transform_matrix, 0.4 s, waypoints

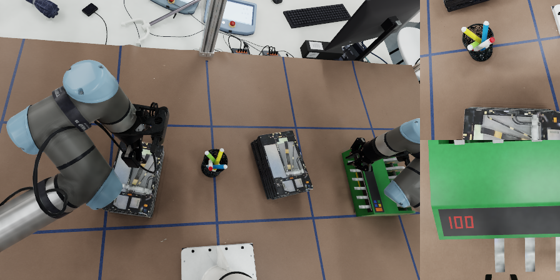R 403 -545 107, 1 0 -100, -100 4 -1, 24. L 398 242 290, -5 -25 -97, -98 19 0, 88. Camera 149 195 980, 36 -18 -92, -7 -98 17
right matrix: -0.041 -0.999 0.005 0.403 -0.999 0.041 0.001 -0.545 -0.001 -0.005 -1.000 0.107; gripper: 0.024
left matrix: -0.180 -0.982 -0.049 0.398 -0.949 0.187 -0.252 0.242 0.257 0.001 -0.966 0.290; gripper: 0.088

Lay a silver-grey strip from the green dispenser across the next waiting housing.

right matrix: -0.044 -0.999 0.003 0.402 -0.999 0.044 -0.003 -0.567 0.003 -0.003 -1.000 0.096; gripper: 0.025
left matrix: -0.180 -0.982 -0.049 0.398 -0.950 0.187 -0.252 0.242 0.257 0.001 -0.966 0.290
